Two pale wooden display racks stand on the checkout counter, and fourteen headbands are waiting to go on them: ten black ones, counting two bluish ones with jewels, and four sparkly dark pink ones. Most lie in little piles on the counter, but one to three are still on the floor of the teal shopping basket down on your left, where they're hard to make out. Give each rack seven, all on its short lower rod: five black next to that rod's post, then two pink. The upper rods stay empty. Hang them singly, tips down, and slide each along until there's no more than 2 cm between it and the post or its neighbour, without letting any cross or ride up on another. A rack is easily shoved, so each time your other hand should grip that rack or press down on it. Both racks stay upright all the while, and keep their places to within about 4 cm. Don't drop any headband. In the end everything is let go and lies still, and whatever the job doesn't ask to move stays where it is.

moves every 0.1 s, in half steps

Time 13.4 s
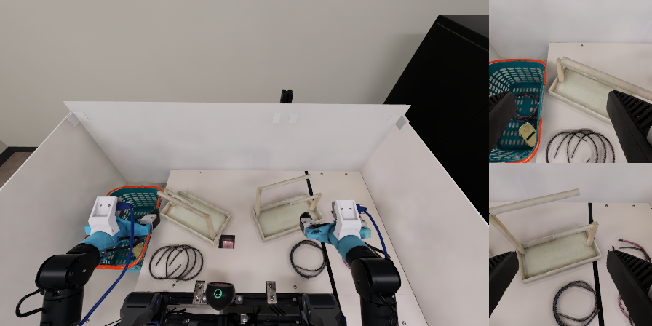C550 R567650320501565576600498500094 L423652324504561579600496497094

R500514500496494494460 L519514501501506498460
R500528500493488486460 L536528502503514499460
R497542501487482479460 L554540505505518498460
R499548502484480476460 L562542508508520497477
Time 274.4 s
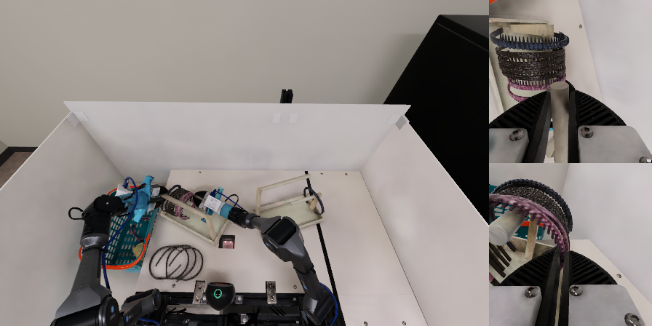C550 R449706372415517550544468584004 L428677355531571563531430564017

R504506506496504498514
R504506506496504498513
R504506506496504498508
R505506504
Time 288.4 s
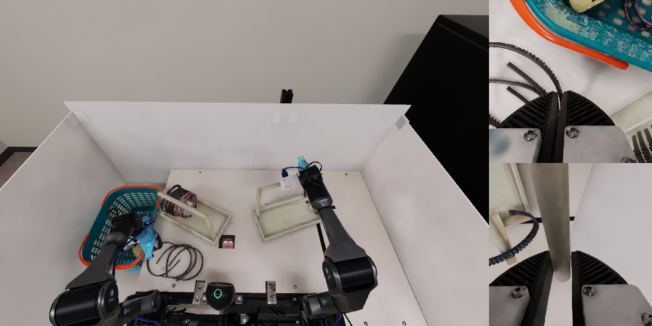C550 R567675378528577557473449582017 L416723323506600505465497594003

L497488501
L498492499
L500496500
hold
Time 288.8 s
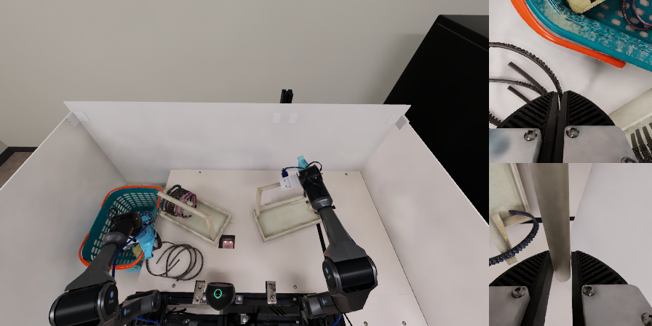C550 R567675378528577557473449582017 L416722323505600505465497594003

hold
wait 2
L514488503506506500499
L530476506511512500499
L546460508516520498499
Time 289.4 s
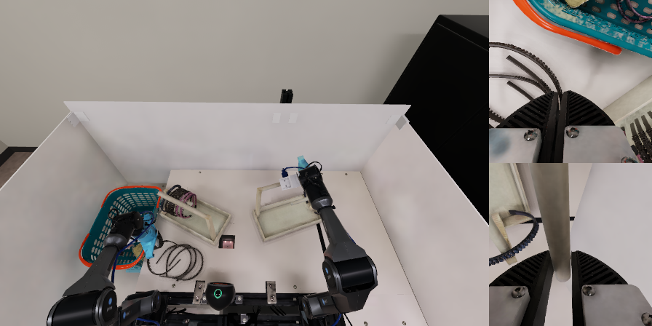C550 R567675378528577557473449582017 L419719323505599509470493595003

L556452506519524497499
L563442504523530496499
L571434501526534495499
L572430497528538496499
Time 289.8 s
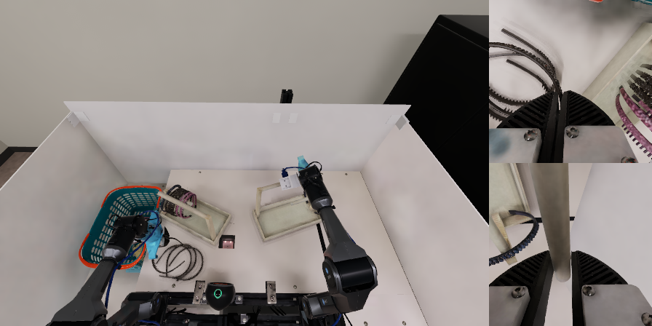C550 R567675378528577557473449582017 L429709324508597521487480597003

L571428495528540496499
L568428493528540496499
L564428492528540496499
L561426488528540496499
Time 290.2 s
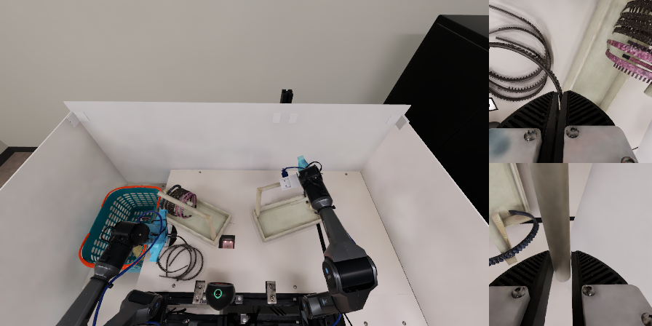C550 R567675378528577557473449582017 L440697322515593534508465593003

L561426488528540494499
L560426486528540496499
L561426484529540497499
L561426484528540496499
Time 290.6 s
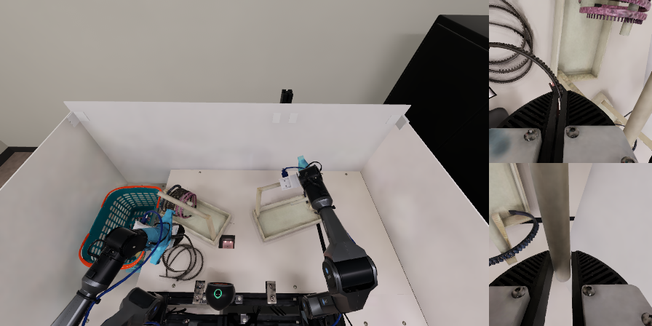C550 R567675378528577557473449582017 L450684319527586543527450582003

L561426484528540496499
L563426484528540496499
L567428484529542497499
L571430484528542496499
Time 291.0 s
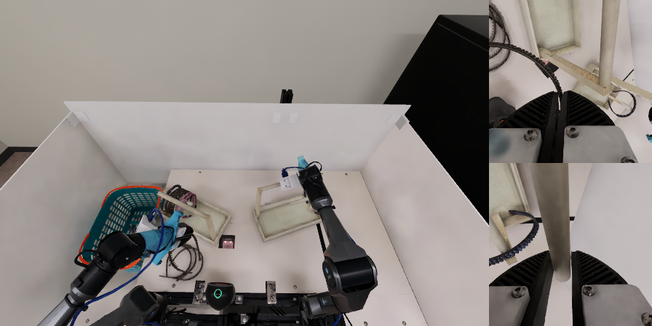C550 R567675378528577557473449582017 L461672315540579547544439566003

L578430484528542496499
L581436488526538494499
L584442491526536494499
L572458497522526494499
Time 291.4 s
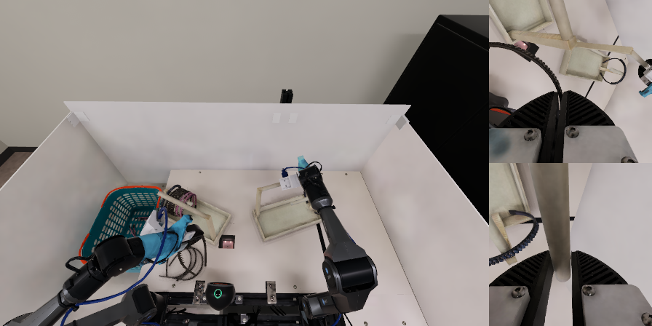C550 R567675378528577557473449582017 L472662310552571547555430545003

L576464499522526494499
L582466499523526492499
L578470499520524493499
L585474502523526492499
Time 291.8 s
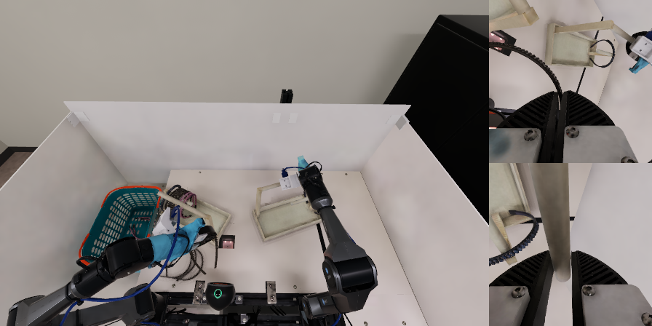C550 R567675378528577557473449582017 L483657309560565546558425530003

L593478505526528494499
L581482507526524495499
L583490512530526495499
L590498517533526494499
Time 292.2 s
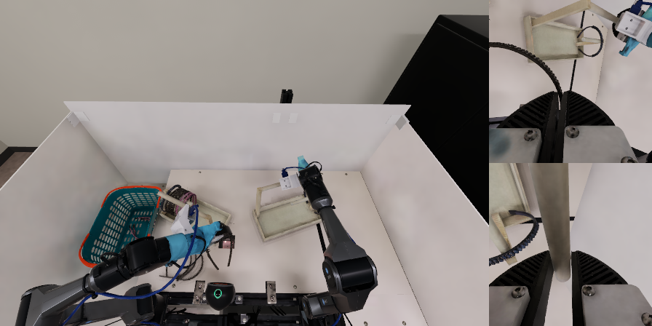C550 R567675378528577557473449582017 L495656309567559545560421513003

L576498516528522494499
L579512519529522497499
L582520522533524498499
L570520520530522499499
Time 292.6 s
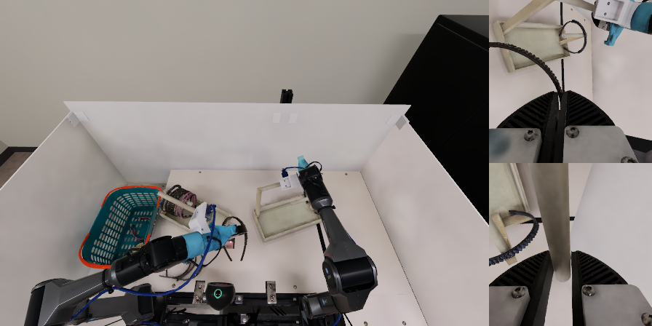C550 R567675378528577557473449582017 L506658312573551544560420494003

L573524523533522498499
L575528528536522497499
L564524524529518497499
L565528526531516498499
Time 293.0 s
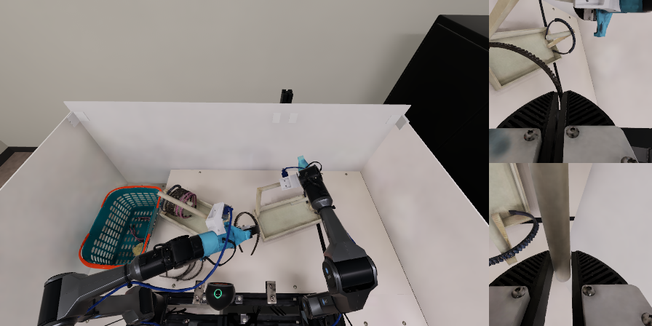C550 R567675378528577557473449582017 L517663315578544543558423474003

L571532527532518496499
L554524522526514495499
L556530523529516497499
L562534523532516496499
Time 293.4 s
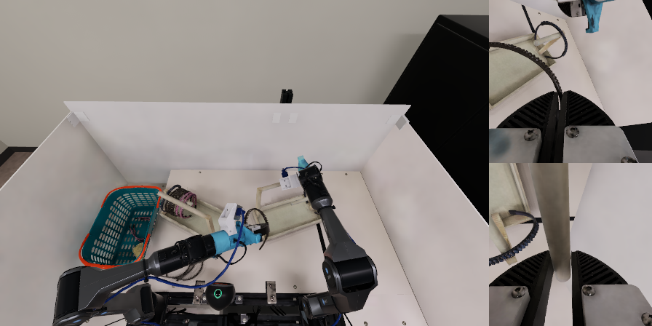C550 R567675378528577557473449582017 L525668318582538542555428458003

L551526519526512495499
L552534521528514496499
L557540525534516497499
L563548530543518496499
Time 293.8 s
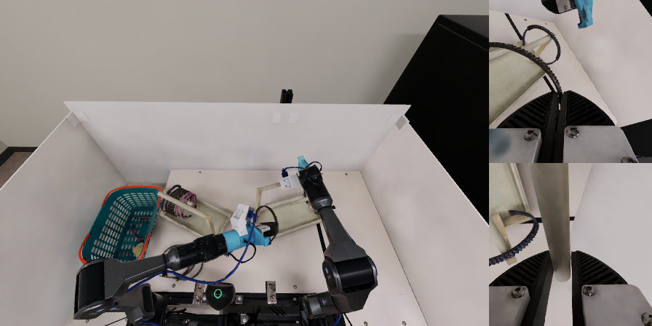C550 R567675378528577557473449582017 L534674321586531540550435443003

L565556531545518495499
L543536522532512496499
L536534528533510494499
L537540537537510494499
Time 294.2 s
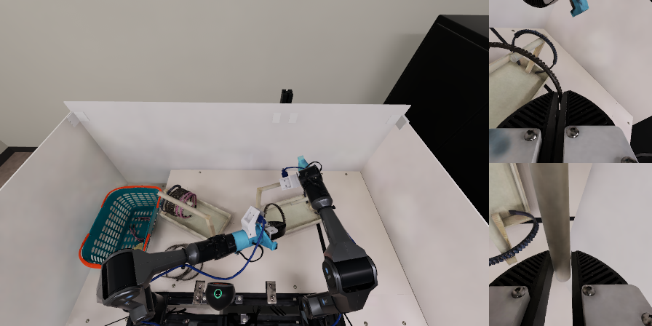C550 R567675378528577557473449582017 L542683325590523538544447428003

L529534534533508494499
L529542535535508495499
L531544541540508492499
L527532535533508492499
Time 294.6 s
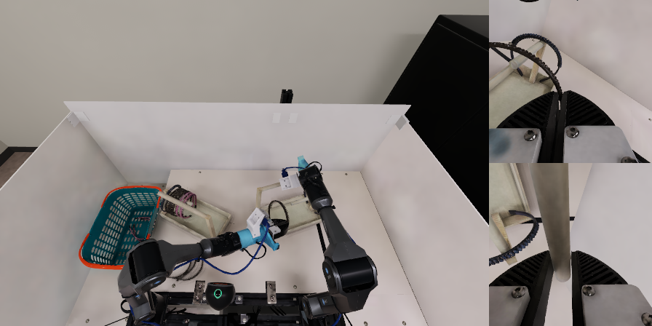C550 R567675378528577557473449582017 L547693330591517537540461417003

L523532533533506492499
L521528532532506491499
L520524530532506491499
L514518525527504492499
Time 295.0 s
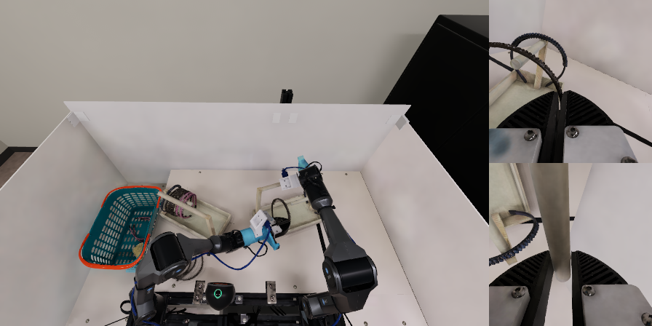C550 R567675378528577557473449582017 L550701335593511535537473411003

L511514520523504492499
L510510517518502492499
L509508515516502492499
L505506513514502493499
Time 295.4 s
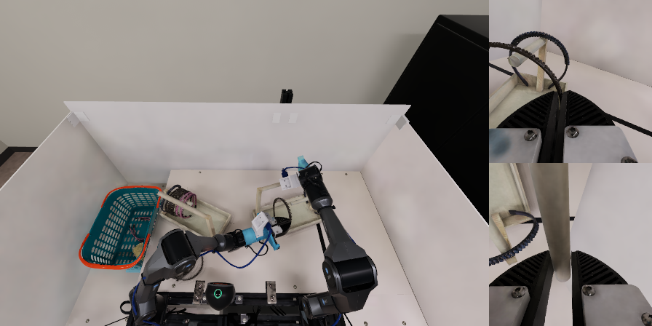C550 R567675378528577557473449582017 L552705337594507534535480408003

L504504512514502493499
L503502514514502493499
L504504512514502493499
L504504512511500494499
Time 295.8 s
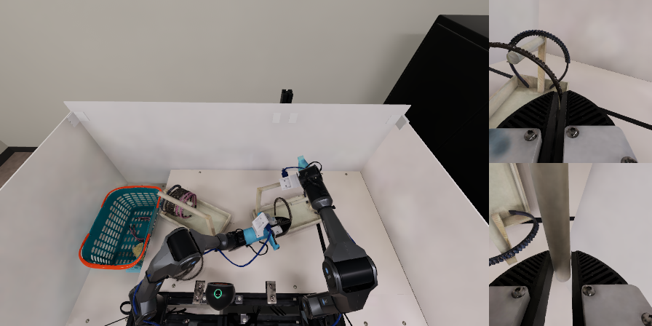C550 R567675378528577557473449582017 L553707338594505533533484407003

L501498509509500493499
L499494508507500494499
L499490508505500493499
L499488508505500493499
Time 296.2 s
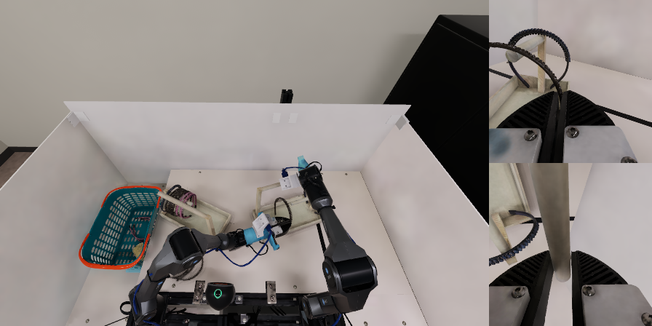C550 R567675378528577557473449582017 L553708338595505532533486406003

L498490506503500493499
L498490506502500494499
L498492506
L498496504
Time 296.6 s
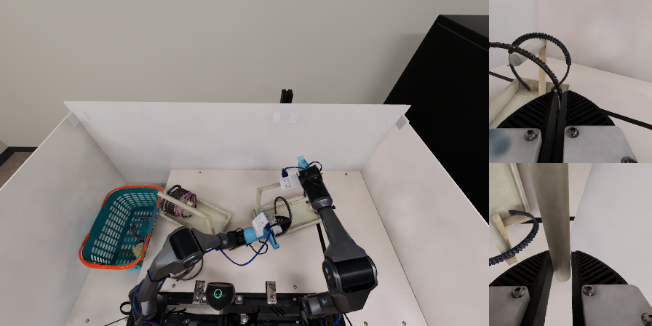C550 R567675378528577557473449582017 L553707339595502532532486406003

hold
hold
hold
hold
L521498506502502496499
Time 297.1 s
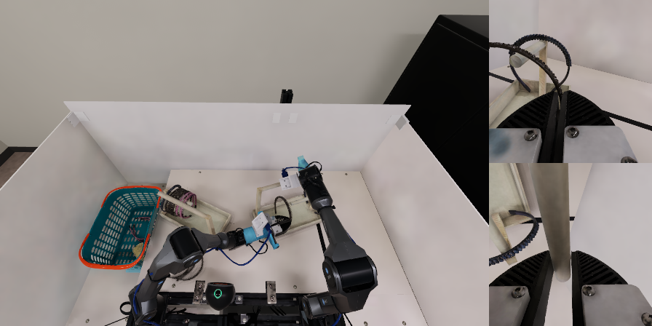C550 R567675378528577557473449582017 L554707339595501532532486406003

L544496514503504493499
L558500517502502494499
L561506520
L564510518
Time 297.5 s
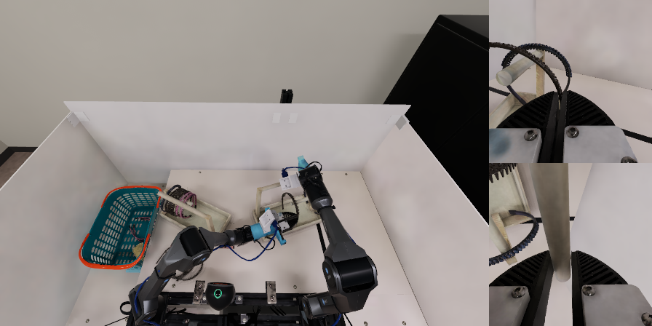C550 R567675378528577557473449582017 L562706343595496531530489405003

L565510516494500504499
L562510517493500506499
L560508516494500504499
L539508510494500504499
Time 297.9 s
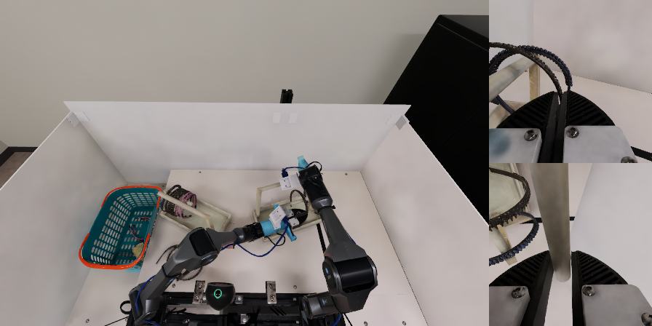C550 R567675378528577557473449582017 L572706347595496531531488406003

L535510505496500505499
L535510505496500505499
L529508503
L525512502496500505499
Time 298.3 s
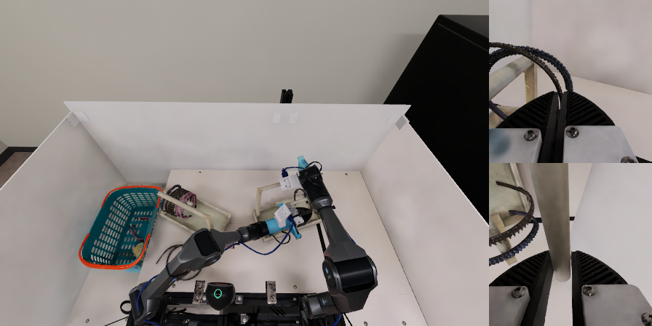C550 R567675378528577557473449582017 L577706349595497531531488406003

L523514501
L522514500
L520514499
L518512499
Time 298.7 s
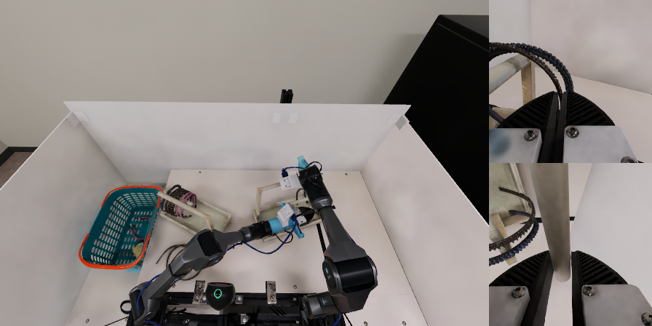C550 R567675378528577557473449582017 L580707350595497531531488406003

L516512498
L516510498
L517508500
L513508499
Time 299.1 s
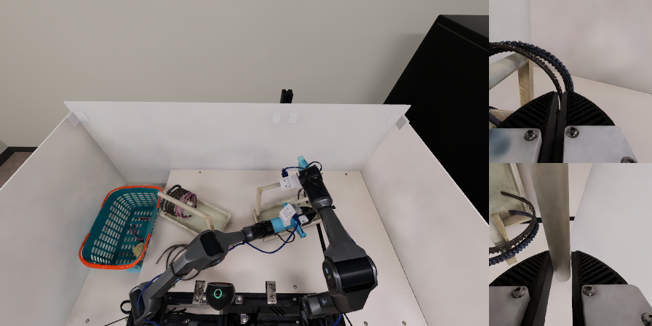C550 R567675378528577557473449582017 L582708350595498531531488406003

L508506497
L504506495497500503514
L505506493497500503514
L505506493497500503510
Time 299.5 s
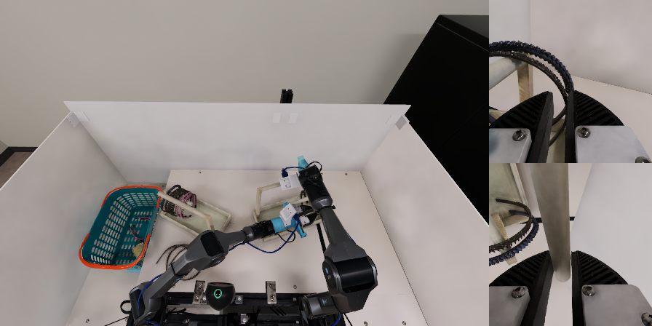C550 R567675378528577557473449582017 L583708350595498531531488406014

L504506495
L502506496
L501504498
hold
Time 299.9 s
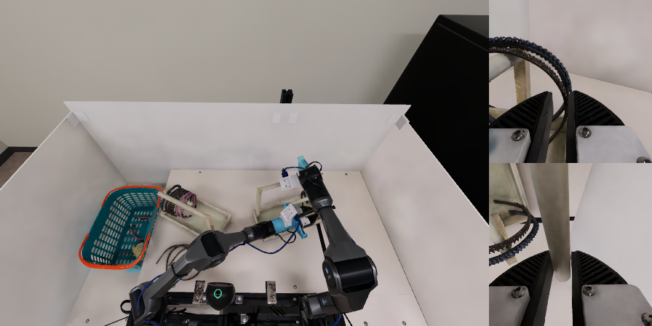C550 R567675378528577557473449582017 L583709350595499531531488406015

hold
hold
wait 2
L481498494
L463498489
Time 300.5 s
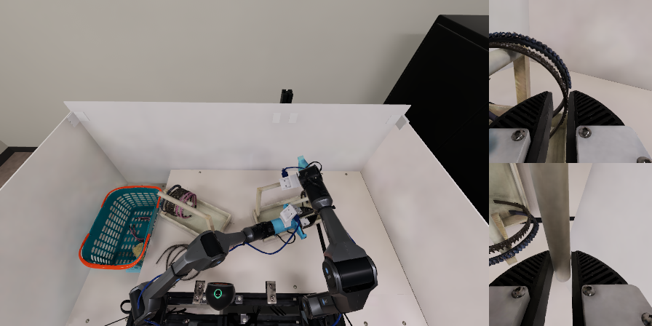C550 R567675378528577557473449582017 L582710349595501531531487406015

L448494483
L443482485
L436476478501498498500
L429474469499498502500
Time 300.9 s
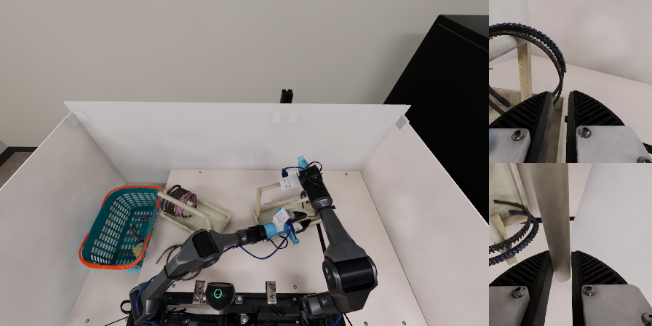C550 R567675378528577557473449582017 L573711344595504530531486406015

L424472465496496509500
L423466462497496514500
L425464461496494516500
L426468459494494519500
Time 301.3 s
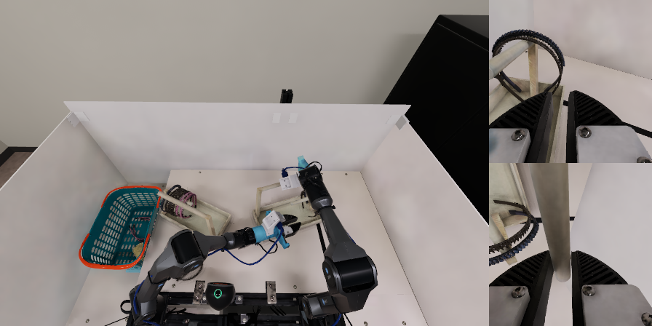C550 R567675378528577557473449582017 L560705337594512532534485407015

L426474459493494523500
L423478460492494525500
L444486473492494519500
L444486473493494517500
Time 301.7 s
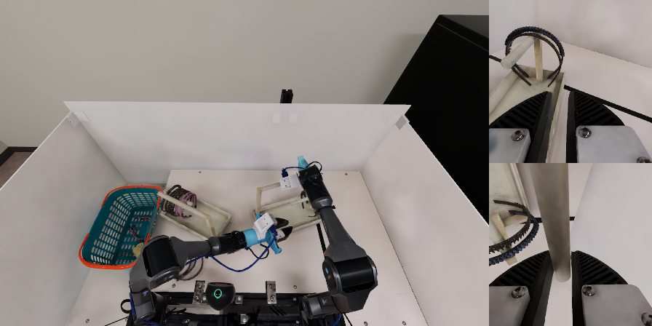C550 R567675378528577557473449582017 L549700331591524534538486409015

L436486467492494519500
L424484463491494522500
L444488473493496517500
L442488474494494515500
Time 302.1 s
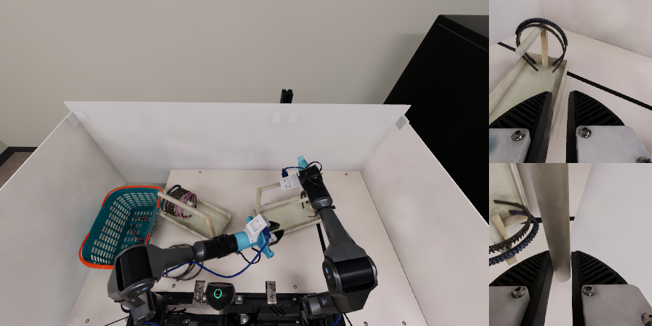C550 R567675378528577557473449582017 L539696326587534536543487411015

L435488469495494517500
L427488466494494519500
L424486465494494519500
L423488460492494520500
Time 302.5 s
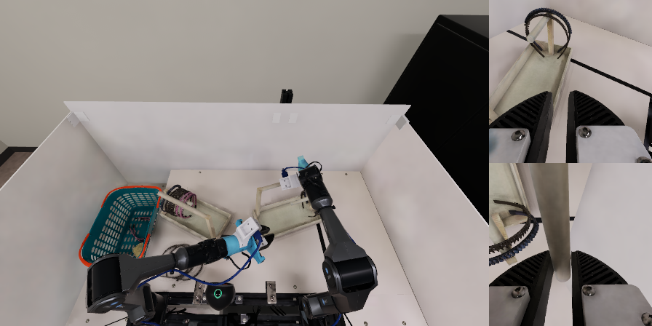C550 R567675378528577557473449582017 L528692321582543538547488413015

L426490459492496520500
L424494458492496520500
L420496459492498520500
L422498459492498520500
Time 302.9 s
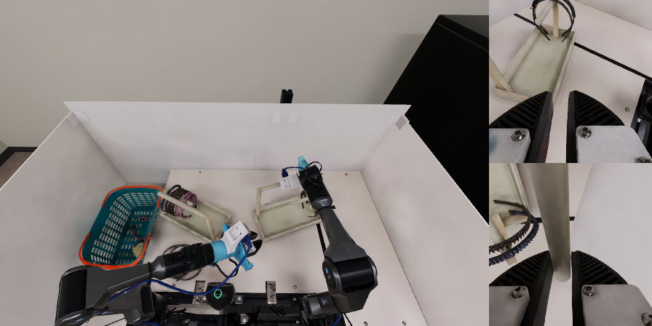C550 R567675378528577557473449582017 L516689314576553538550489414015

L417502466492498520500
L414506473492496520500
L410508478493496523500
L436508487495498517500
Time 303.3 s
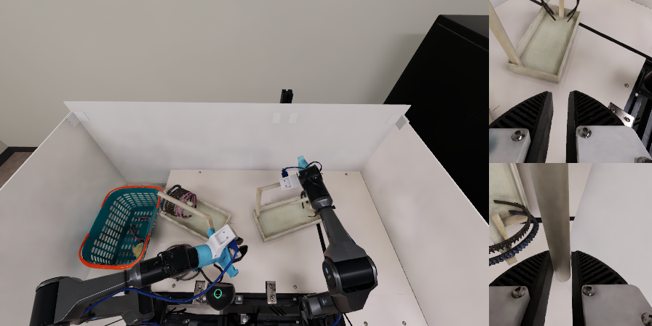C550 R567675378528577557473449582017 L503688309570562536553490415015

L434514497495498517500
L425516504495496517500
L412518505495494522500
L432516502495496517500
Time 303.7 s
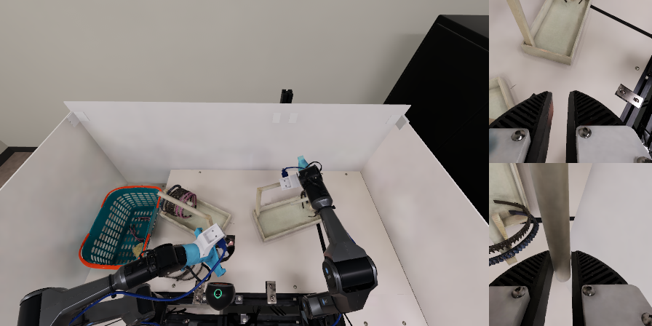C550 R567675378528577557473449582017 L491688309563568537556493417015

L433522505495498517500
L427528509495498517500
L416532511496498520500
L434526508495500517500
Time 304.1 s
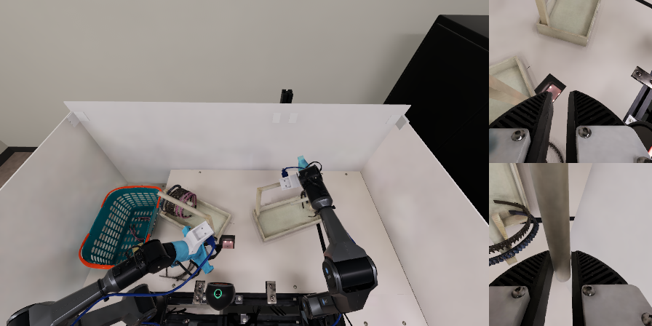C550 R567675378528577557473449582017 L479691311556575536558496419015

L435532506495500517500
L432536509495500517500
L422542511496500520500
L439536507496500516500
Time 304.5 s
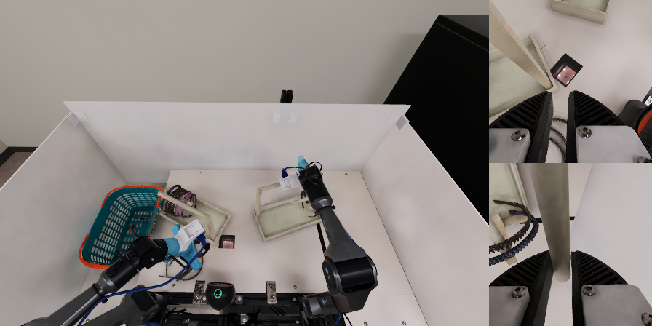C550 R567675378528577557473449582017 L468696314548580536560500420015

L440538504496500516500
L435542506494500515500
L425548508493500517500
L443540503494502515500
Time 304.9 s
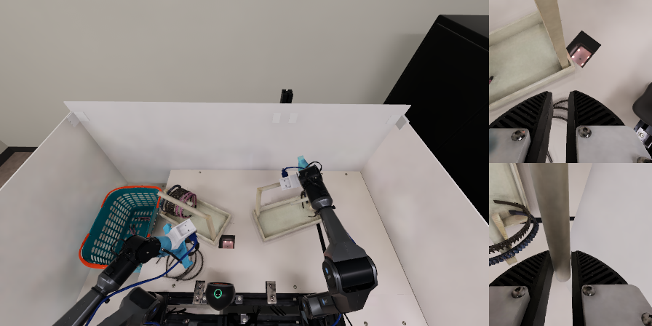C550 R567675378528577557473449582017 L457702316540585535561503421015

L445542501494502515500
L438546503494500515500
L429554505493500517500
L445546501493502512500
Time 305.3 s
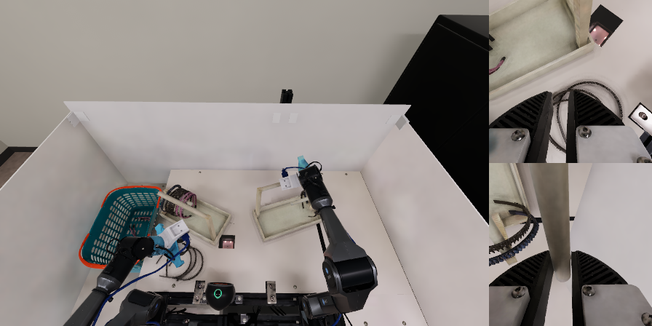C550 R567675378528577557473449582017 L446707318533588535561508421015

L446546500491502511500
L441552502490500513500
L435556501490500513500
L446548500491502511500
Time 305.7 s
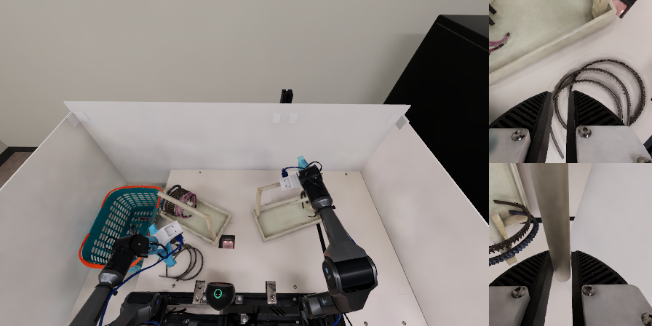C550 R567675378528577557473449582017 L437714318527591532561510421015

L454540503494502509500
L462534504497500507500
L464532503497500507500
L471528503496500505500
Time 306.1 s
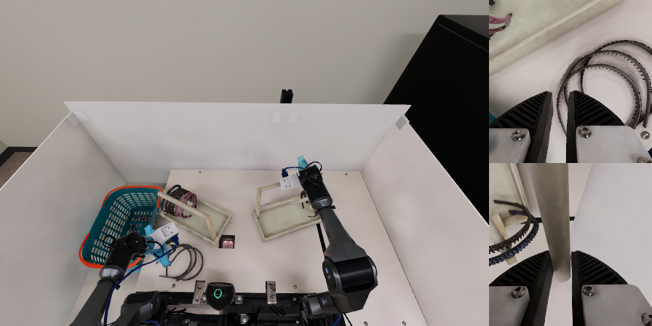C550 R567675378528577557473449582017 L430718319523592531560512421015

L474524500
L478522500497500503500
L483522500
L485520500497500503500
